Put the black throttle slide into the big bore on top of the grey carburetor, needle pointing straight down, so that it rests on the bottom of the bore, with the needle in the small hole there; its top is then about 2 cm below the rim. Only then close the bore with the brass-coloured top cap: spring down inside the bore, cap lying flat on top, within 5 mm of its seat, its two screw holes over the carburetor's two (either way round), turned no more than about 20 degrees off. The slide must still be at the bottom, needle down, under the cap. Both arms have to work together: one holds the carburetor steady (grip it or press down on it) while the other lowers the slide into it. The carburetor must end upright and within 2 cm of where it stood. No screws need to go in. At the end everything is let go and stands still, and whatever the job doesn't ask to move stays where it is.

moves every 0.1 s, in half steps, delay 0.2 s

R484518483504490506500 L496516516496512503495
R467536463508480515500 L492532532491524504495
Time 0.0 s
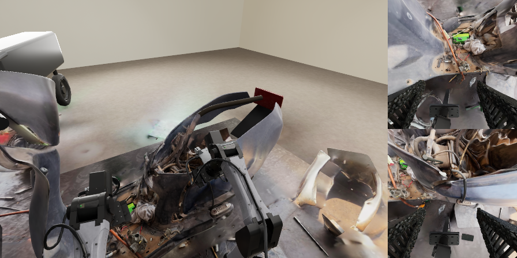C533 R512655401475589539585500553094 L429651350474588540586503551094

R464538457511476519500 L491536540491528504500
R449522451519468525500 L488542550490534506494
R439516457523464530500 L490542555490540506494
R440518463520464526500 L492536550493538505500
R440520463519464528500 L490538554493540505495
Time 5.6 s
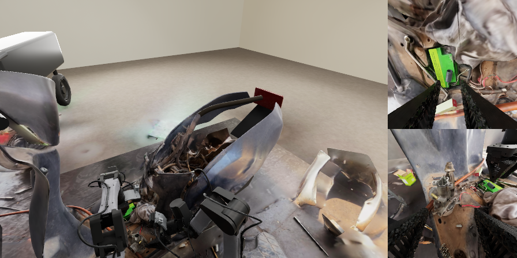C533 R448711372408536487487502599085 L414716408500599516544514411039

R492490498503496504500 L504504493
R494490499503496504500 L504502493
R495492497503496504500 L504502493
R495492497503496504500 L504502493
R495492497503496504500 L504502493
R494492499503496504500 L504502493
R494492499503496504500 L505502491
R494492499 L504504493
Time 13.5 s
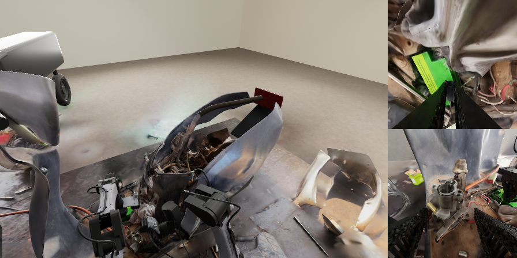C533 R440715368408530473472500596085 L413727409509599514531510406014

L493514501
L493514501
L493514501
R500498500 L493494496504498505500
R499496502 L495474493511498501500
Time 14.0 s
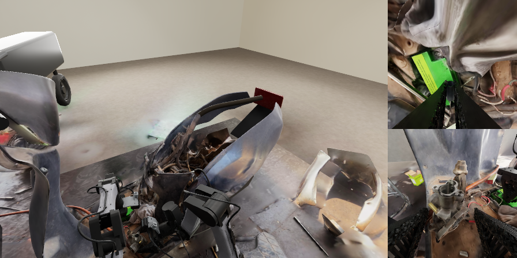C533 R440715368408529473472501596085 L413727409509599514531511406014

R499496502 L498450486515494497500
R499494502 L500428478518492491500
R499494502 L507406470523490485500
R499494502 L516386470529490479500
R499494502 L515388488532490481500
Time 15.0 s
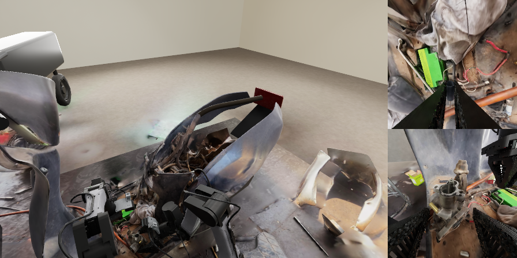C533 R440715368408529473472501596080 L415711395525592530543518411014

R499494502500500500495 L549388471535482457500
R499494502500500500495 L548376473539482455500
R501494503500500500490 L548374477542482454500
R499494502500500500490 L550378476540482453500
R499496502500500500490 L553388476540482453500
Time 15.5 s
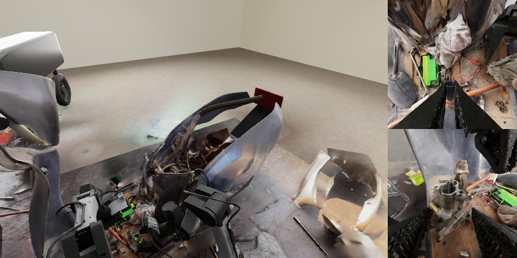C533 R440715368408530473472501596072 L421699387539581544556518419014

R499496502500500500493 L555394476541482451500
R499496502500500500490 L555404476541482451500
R499496502500500500495 L555412481543482452500
R499496502500500500495 L554418483545484456500
R499496502500500500495 L553420484547484457500
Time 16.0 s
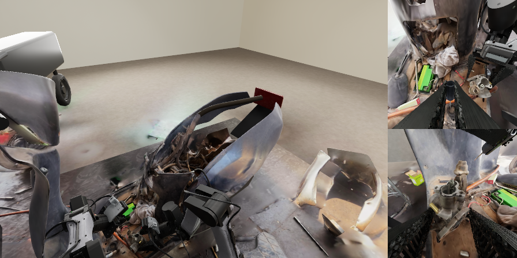C533 R440715368408529473472501596066 L431690378551558563572511431014

R499496502500500500505 L548416484549484458500
R498496504 L545414487551484459500
R498496504 L540414487550486460500
R498498504 L539416486549488462500
R498496504 L531430489546490467500
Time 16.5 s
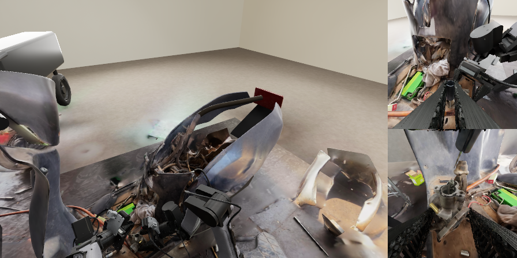C533 R440715367408530473472501596066 L440688371552532579583501445014

R498496504 L522440491544492475500
R498496504 L514440498539498486500
R498498504 L506446501534500495500
R498496504 L504458502528502499500
R498496504 L505476498521504499500
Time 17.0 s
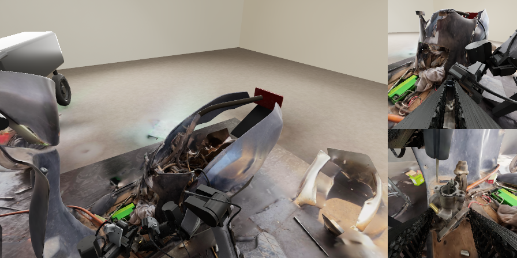C533 R440715367408530473472501596066 L443687369548513587587495452014

R498496504 L508482497518504500500
R498496504 L506482496516504499500
R497496501 L507484495515502501500
R497496501 L505486494515502501500
R497496501 L505482496514502503500
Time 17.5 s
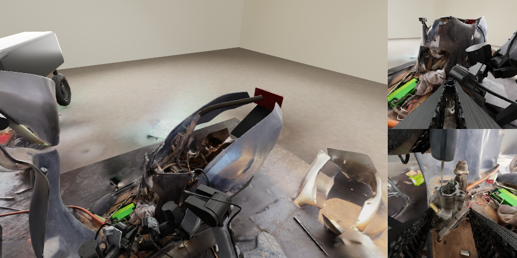C533 R440715367409530473472501596066 L443689369548508587588495452014

R498496504 L505482496511504501500
R498498504 L505480496509504500500
R498498504 L505478496508504502500
R497496501 L505480496508502502500
R497496501 L505480496508502502500
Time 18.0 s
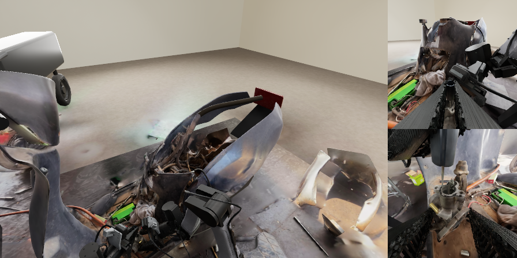C533 R440715367409530473472501596066 L443689369549507587587496452014

R497498501 L505480496508502502500
R498498504 L505480496508502502500
R498496504 L505480496508502502500
R497496501 L505480496508502502500
R497498501 L504482497508502502500
R497496501 L504482497508502502500
R498496504 L504484497506502501500
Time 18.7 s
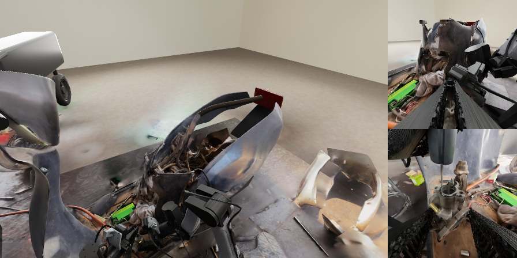C533 R440715367409530473472502596066 L443688369548506587587496452014

R498498504 L504488497
R498498504 L504488497
R497496501 L504488497
R497498501 L504490497
R497498501 L504490497
R498496504 L504488497
R498496504 L504490497
R497496501 L504490497
R497498501 L504490497
R497496501 L504490497
R498496504 L504490497
R496496503 L504490497
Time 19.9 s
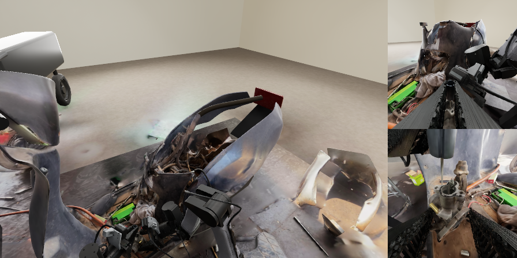C533 R440715367409530473472502596066 L443688369549505587587497452014

R496496503 L504492497
R497496501 L503494499
L501494498
R498496504 L500494500
R498496504 L500496500
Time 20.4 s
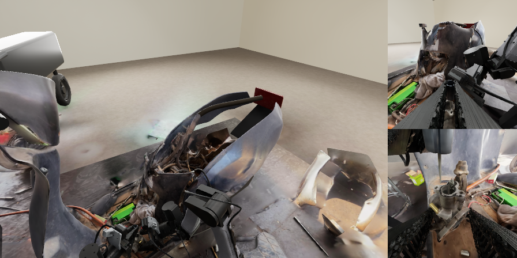C533 R440715367409530473472502596066 L443687369549504587587497451014

R499498502 L500494500
R497496501 L500496500
R497496501 L500496500
R497498501 L500496500
R498496504 L499500502
R498496504 L497502505
R498496504 L494506508
R497496501 L493510510
R497498501 L494504508
R497496501 L495496506
R497496501 L495490504
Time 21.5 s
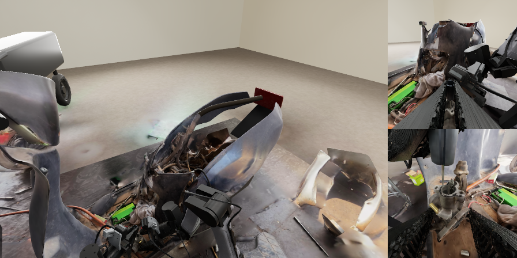C533 R440715367409530473472502596066 L443689369549504587587496451014

R497498501 L495492504
R497498501 L495492504
R499496502 L495492504
R499498502 L495492506
R498498504 L495492506
R497496501 L495492506
R497496501 L495492506
R497496501 L495492506
R497498501 L495492506
R497496501 L495492504
R499496502 L497494505
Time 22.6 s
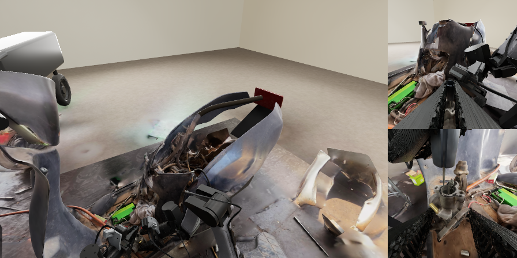C533 R440715367409530473472502596066 L443689369549504587587497451014

R498498504
R499498502
R497498501
R497498501
hold
R497498501
R497496501
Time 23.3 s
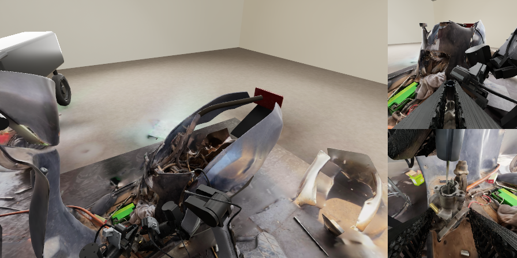C533 R440715367409530473472502596066 L442688370549503587587498451014

R497496501
R499498502
R498496504
R499498502
R497496501 L498512499499500502508
R497496501 L498520499
L499522497
L502518496
R497498501 L501516494504500505500
L502518492
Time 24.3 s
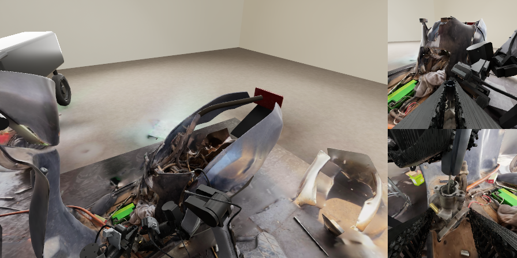C533 R440715367409530473472502596066 L442691370549505587587496451014

L505514491
L504516488
R497496501 L505518487
R499496502 L505522487
R497496501 L506518485
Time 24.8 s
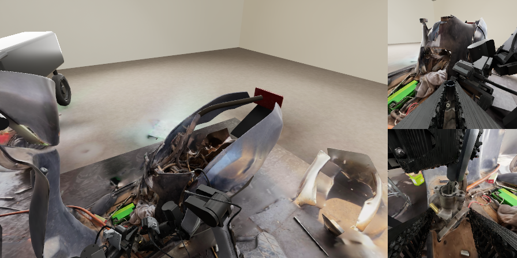C533 R440715367409530473472502596066 L442693371549503587587498451014

R497498501 L507512486
L507510486
R499498502 L507512486
R499498502 L507512486
R499496502 L507512486
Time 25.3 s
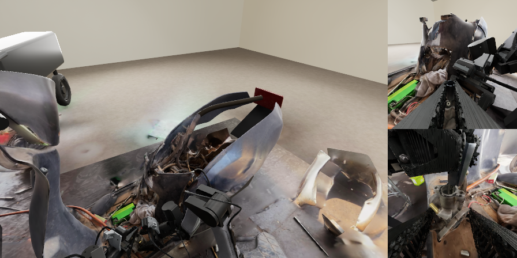C533 R440715367409530473472502596066 L442693371549503587587498451014

L507512486
L506512488
L507512486
L506512488
L507512486
L507512486
L506512488
L506512488
L507512486
L507512486
L507512486
L506512488
L506512488
L504510488
L503508490
L505508491
L505508491
L505508491
L505508491
L505508491
L505508491
L505506491
L503504495
